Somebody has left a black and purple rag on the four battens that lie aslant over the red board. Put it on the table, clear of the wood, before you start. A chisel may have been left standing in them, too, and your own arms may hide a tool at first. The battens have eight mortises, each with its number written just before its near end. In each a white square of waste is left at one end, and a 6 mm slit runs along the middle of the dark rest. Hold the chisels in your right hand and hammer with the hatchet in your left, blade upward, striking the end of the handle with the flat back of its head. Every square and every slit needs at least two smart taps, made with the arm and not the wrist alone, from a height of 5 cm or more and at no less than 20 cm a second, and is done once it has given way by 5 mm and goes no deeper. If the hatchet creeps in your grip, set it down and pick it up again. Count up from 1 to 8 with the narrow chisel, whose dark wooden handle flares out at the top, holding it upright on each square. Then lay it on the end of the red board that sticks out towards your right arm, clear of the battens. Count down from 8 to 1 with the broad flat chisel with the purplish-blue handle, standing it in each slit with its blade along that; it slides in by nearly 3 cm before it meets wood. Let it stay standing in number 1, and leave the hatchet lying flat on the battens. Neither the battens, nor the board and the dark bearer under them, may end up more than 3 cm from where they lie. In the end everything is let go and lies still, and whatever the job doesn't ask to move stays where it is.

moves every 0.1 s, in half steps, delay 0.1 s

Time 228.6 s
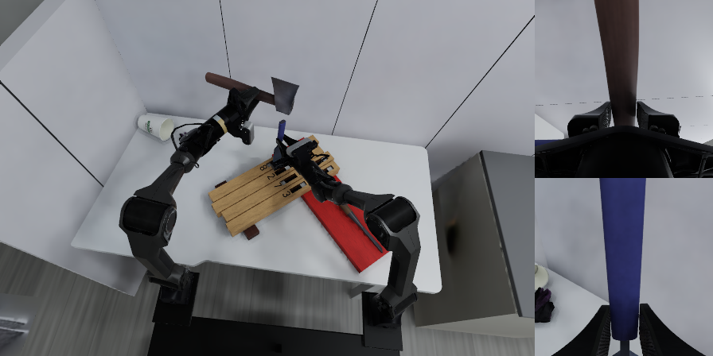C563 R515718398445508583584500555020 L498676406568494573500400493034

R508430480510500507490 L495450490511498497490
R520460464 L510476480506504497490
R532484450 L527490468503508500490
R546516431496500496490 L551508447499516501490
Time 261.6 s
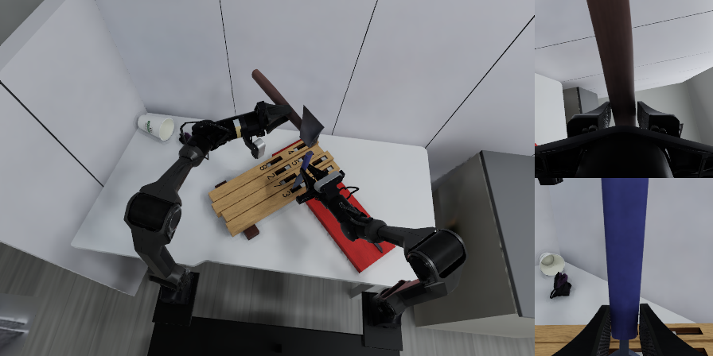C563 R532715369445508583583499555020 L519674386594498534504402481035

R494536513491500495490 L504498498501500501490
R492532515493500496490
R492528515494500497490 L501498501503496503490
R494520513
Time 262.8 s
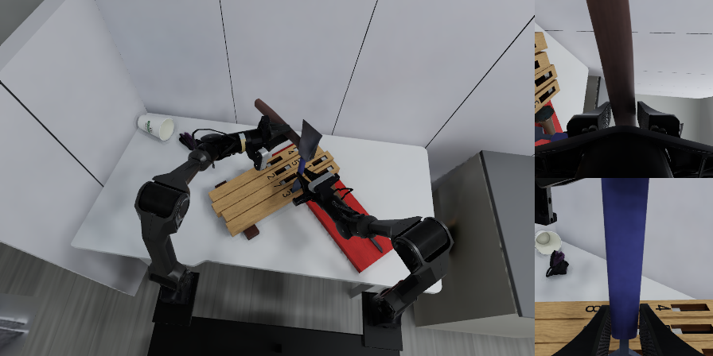C563 R531726371446517582583499555020 L521699388593512534511401506035

R496498504 L493312475555502488490
R496498504 L498410482525504493490
R496498504 L504534493492504503490
R497498503 L507664507460504515490
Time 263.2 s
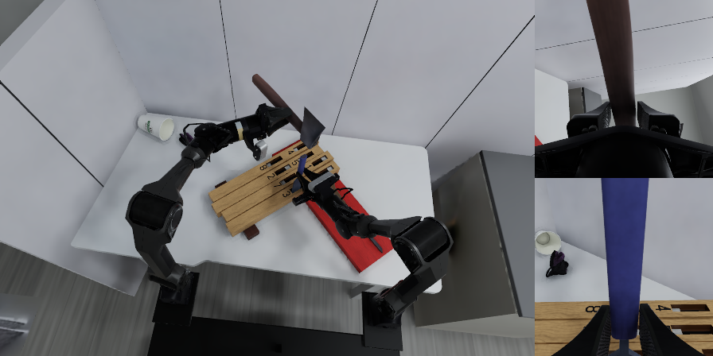C563 R531726371446517582583499555020 L520678387594500535506401485035

L509742519442502525490
R499500501 L502618510474500514490
L494458492513500501490
L492360476551502498490
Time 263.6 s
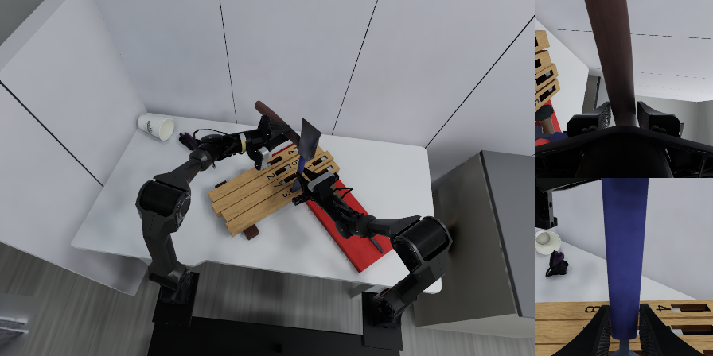C563 R531726372446517582583499555020 L521700389593512534510401509035

L492304471559502489490
L498402482527504492490
L503530494493504502490
L507662507460504515490
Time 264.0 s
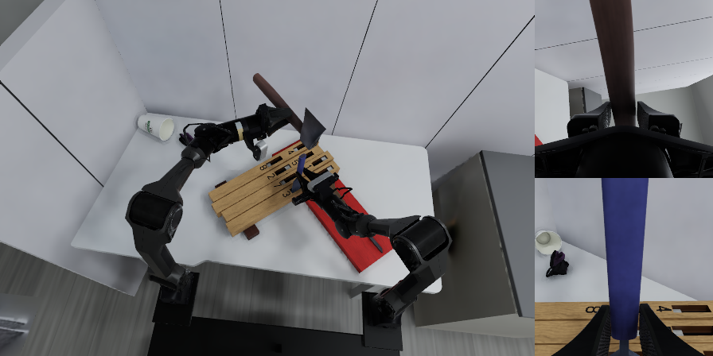C563 R531726372446517582583499555020 L520678386594500535506401485034

L508742521442502525490
R500496500 L502618510472500515490
R501494501 L494458492511500499490
R500494500 L493392480541502500490
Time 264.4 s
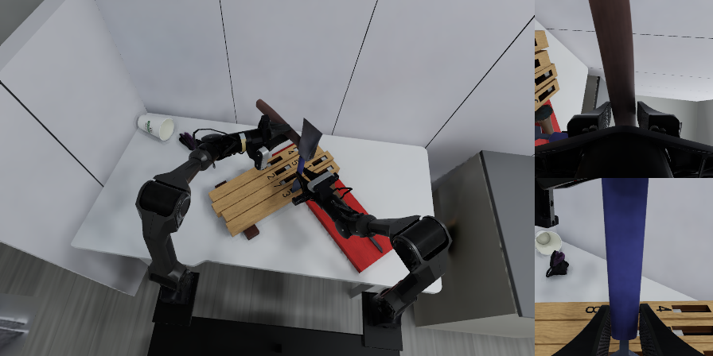C563 R531726372446517582583499555020 L521699389593512534510401509035

R500496500 L493366478544502494490
L498396482531504493490
L499442486517504496490
L500480492506504500490
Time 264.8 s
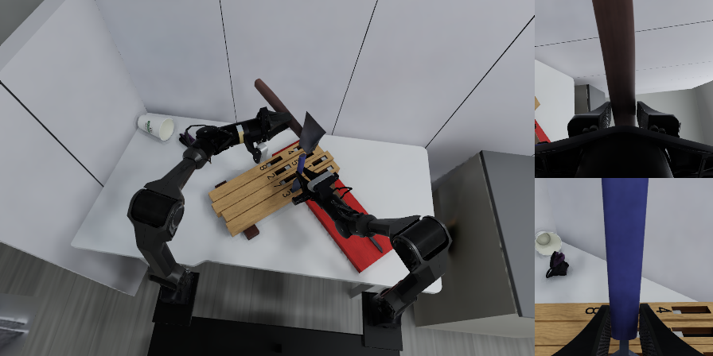C563 R531726372446516582583499555020 L520683387593503535508401489034

L500498494
L500498494
L498498496
L500496497
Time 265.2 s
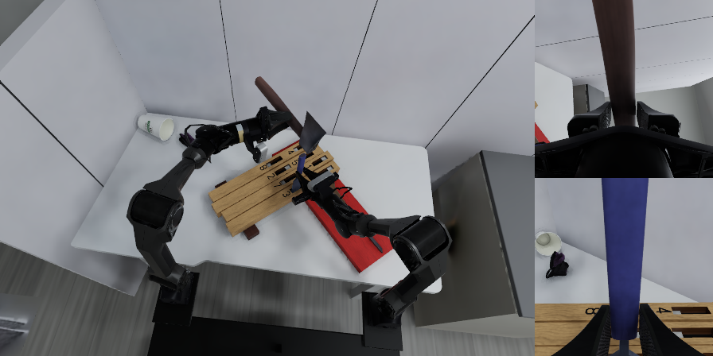C563 R531725372446516582583499555020 L520682387594503535508401487034

L500496497
L499494499
L497496500
L499496501
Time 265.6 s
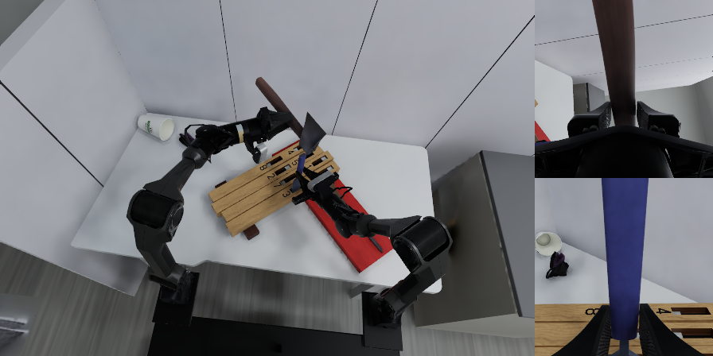C563 R531725372446516582583499555020 L521682386594504534508401488034

hold
hold
hold
R504482493503500503490 L497470497508498497490
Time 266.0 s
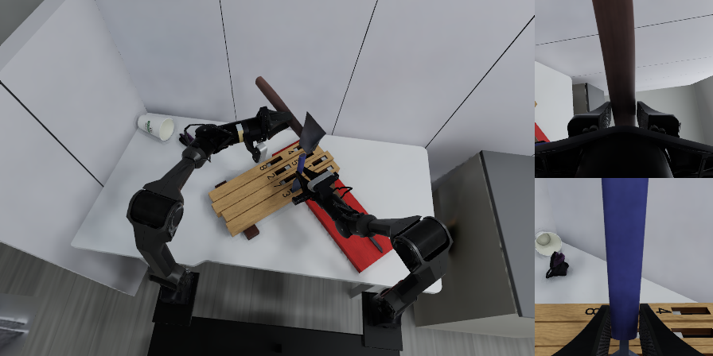C563 R531725372446516582583499555020 L520682386594503534508401487034

R506462487506500505490 L495438493517498494490
R512442481512500508490 L495412490524498492490
R516432477513500509490 L494398489528498490490
R516436474513500509490 L495428493520498493490
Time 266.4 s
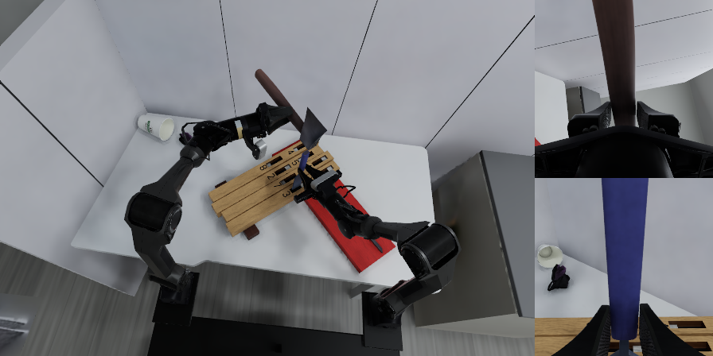C563 R532717370445510583583499555020 L520673385594498534505402479034

R516440474513500509490 L497466497510498495490
R493466502506498505490 L478496521500488497490
R473484530 L458508543496478499490
R445508566494498497490 L432528568490466499490
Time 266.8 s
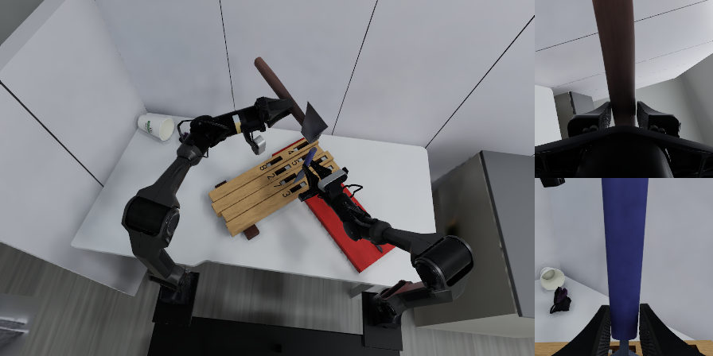C563 R533707369445501584584499555020 L519665384594493533502404472034

R426530590491498495490 L412544587484456499490
R427546585488498492490 L416556586483458501490
R438552571488500492490 L430562577482464502490
R462540539491500495490 L458546549487478502490
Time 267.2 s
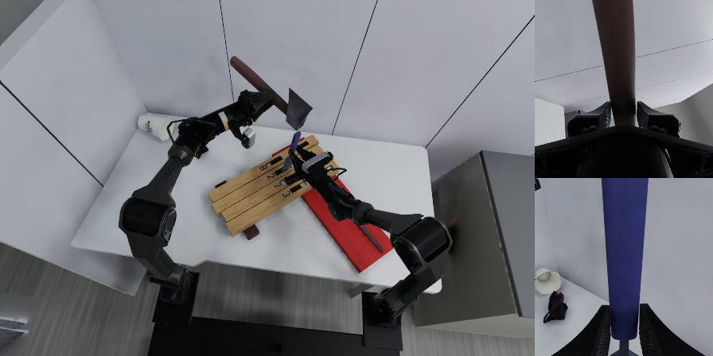C563 R523710383445505583583499555020 L506669396586494551506402479034

R480524516 L484532523492490500490
R492512503 L499522507
R492506500 L503516503
R493506499 L503514503
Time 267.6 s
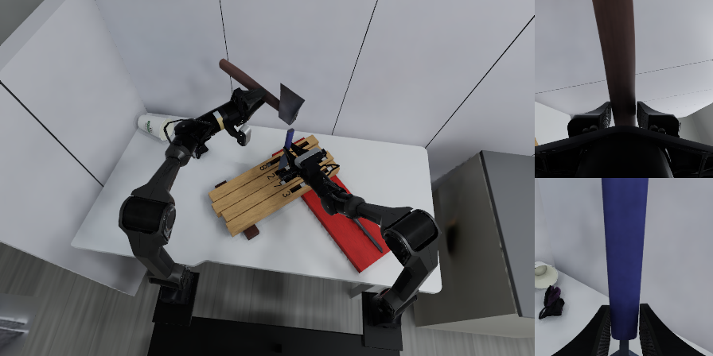C563 R520714386445508583584499555020 L502673400582496557507402483034

R493508499 L503514503
R494506500 L503512503
R497504500 L503510503
L501508501
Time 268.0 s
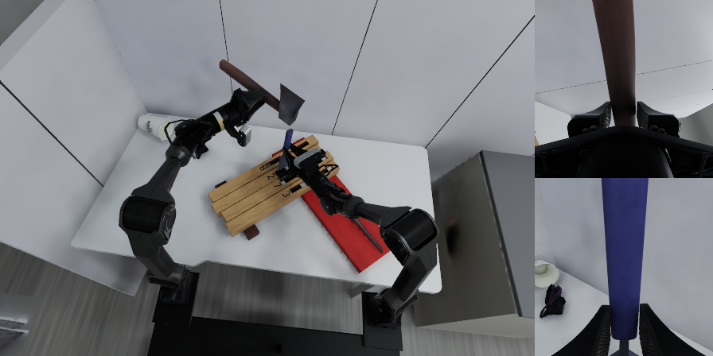C563 R520714386445509583583499555020 L502674400582497557507402484034

hold
hold
hold
hold
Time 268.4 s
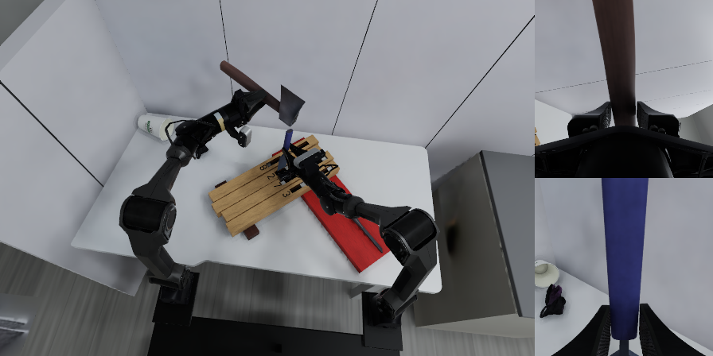C563 R519714386445509583583499555020 L503674400582497557508402484034

R499510504 L503498500
R498522511497500497490 L504498498499500499490
R496532513496500496490 L503498500498500496490
R496534513496500496490
R498534511 L500498500498498496490
